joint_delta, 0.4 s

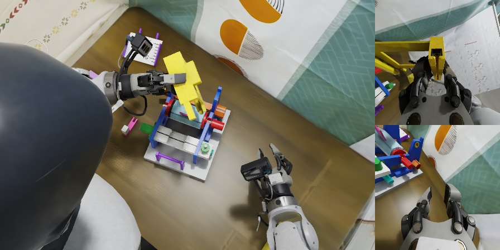R joints -50 -17 17 -98 -58 4 -23, 455 -231 153, 73 64 -23, 66 -58 47, 31. L joints 55 -40 -32 -117 -34 -15 6, 420 15 353, 59 -79 18, -29 0 96, 22. Camera 113 -203 1105, 28 19 -94, 55 -83 0

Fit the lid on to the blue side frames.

R480498522502495495502501 L541430501455531624705478
